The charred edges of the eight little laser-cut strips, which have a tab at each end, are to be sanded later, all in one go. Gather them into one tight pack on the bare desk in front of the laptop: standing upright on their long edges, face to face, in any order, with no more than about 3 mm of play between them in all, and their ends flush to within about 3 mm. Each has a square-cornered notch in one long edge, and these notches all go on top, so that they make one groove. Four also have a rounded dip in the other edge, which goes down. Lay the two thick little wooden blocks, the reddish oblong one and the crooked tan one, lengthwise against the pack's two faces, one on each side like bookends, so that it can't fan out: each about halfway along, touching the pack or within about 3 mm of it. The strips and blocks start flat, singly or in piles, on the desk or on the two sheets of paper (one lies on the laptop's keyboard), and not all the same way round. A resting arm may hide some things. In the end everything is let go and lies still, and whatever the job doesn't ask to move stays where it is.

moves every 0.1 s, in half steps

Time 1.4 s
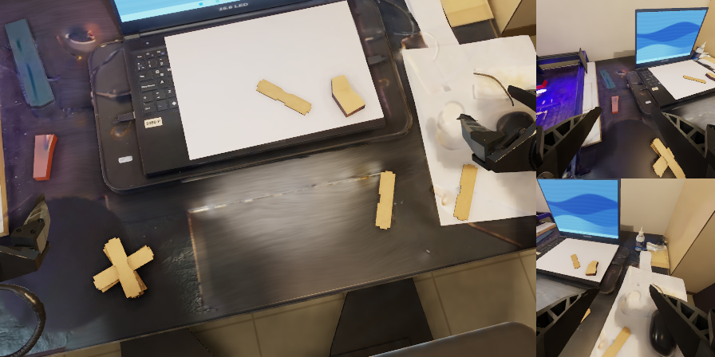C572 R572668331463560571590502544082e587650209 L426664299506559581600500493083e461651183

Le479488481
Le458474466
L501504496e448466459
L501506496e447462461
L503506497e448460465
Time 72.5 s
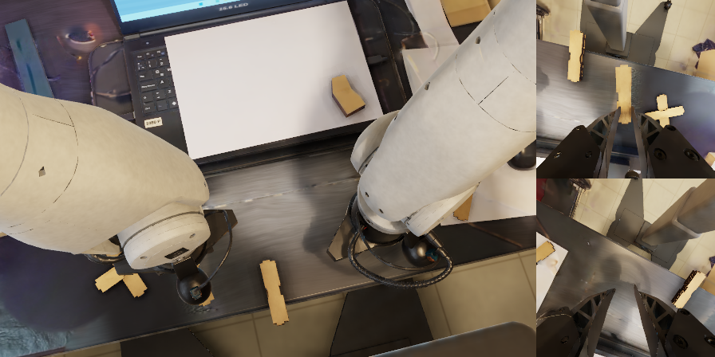C572 R536692292499600500423499437035e556549297 L476692284499600500409499459020e448553275

R529500509501490498500 L521502498
R527500508500490500500 L519502500
R529500509500488500500 L521502500501504498500
R531500509501486498500 L521504500501506498500
R531500509501486498500 L521504500500506500500
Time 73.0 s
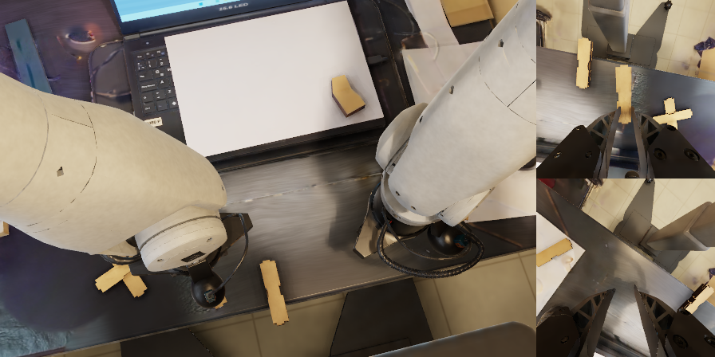C572 R542692294500600500430500428035e557548296 L480692283500600499408500461020e449554276

R529500509498488499500 L521504500
R529502509498486499500 L521504500502504501500
R530500511500484500500 L519506500502506501500
R532500512500484500500 L520506498500508500500
R532500512501484498500 L521506498500506500500
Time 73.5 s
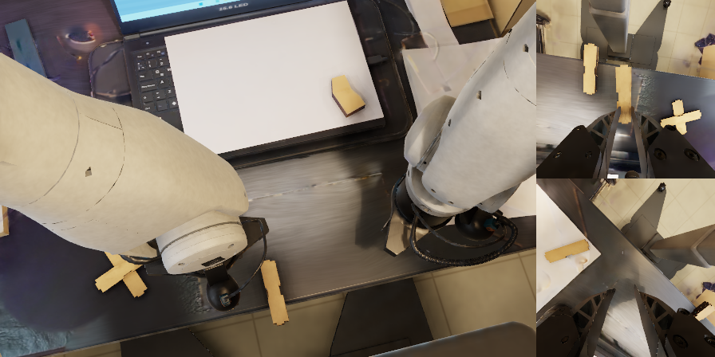C572 R550692296499600499444499417035e558547296 L485694283500600500406500465020e453555278

R520500508501492498500 L515504500
R519500508500490500500 L513504500501504498500
R524500511500482500500 L517504499500506500500
R531500514501480498500 L521506498500508500500
R524500510501486498500 L517506499
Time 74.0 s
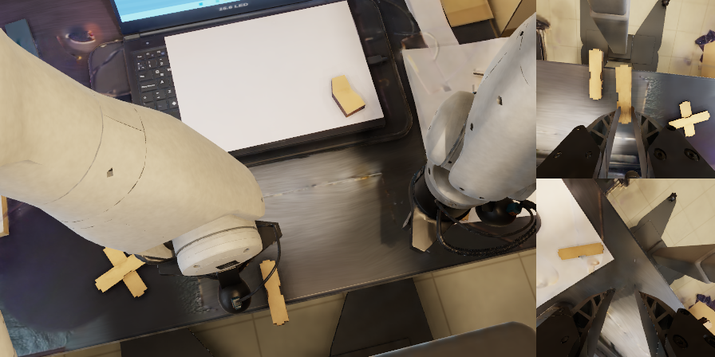C572 R554692298499600500455499411035e558546295 L488694282500600500405500469020e455556279

R524502510501484498500 L516506501501506498500
R528502511500478500500 L518506501501506498500
R530502511500478500500 L519508500500508500500
R531502509501476498500 L520508498500508500500
R531504509501474498500 L520508498500508500500
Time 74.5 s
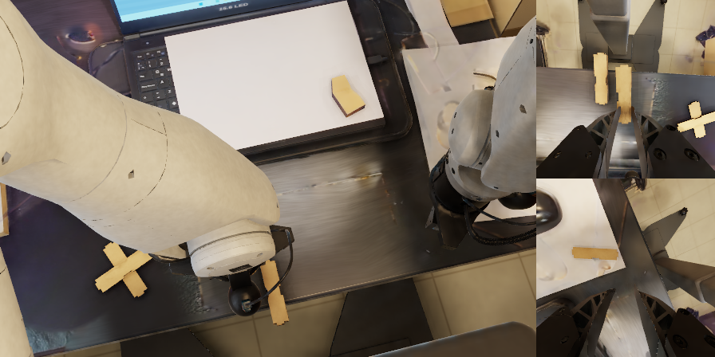C572 R561693301499600500477500403035e557547296 L492696282500600500403500474020e458558280

R525504508501480498500e503506505 L515506498500508500500
R523504507501480498500 L515506500500506500500
R522504509500478500500 L515506500500506500500
R524504510501478498500 L515506500
R515502505499488497500 L509504499
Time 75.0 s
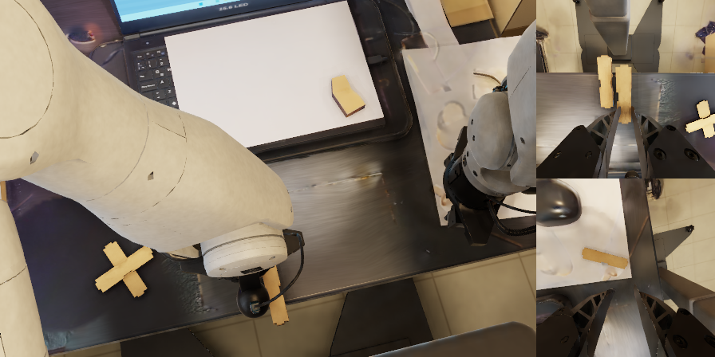C572 R566693302499600500496500400035e557548296 L495697282500600499402499479020e461560281

R513502504501488498500 L504502499
R515504505500482500500
R517504505501482498500
R515502507501486498500
R513502504500484500500
